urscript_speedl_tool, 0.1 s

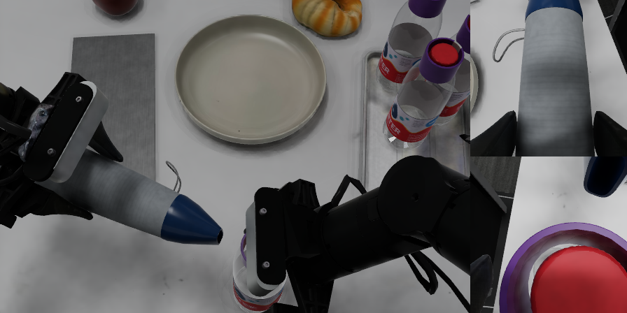R 24 574 159, -57 82 -1, 0 1 100, 84. L -136 508 231, 48 87 -6, -41 16 -90, 54. Camera 688, 0 89 45, 100 0 0

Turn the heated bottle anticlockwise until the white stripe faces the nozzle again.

speedl(in_tool([-0.004, -0.002, 0.002, -0.77, -0.04, 1.05]), a=5) # right
rq_move(37) # right
speedl(in_tool([0.000, 0.000, 0.000, 0.00, 0.00, 0.00]), a=5) # left
rq_move(179) # left
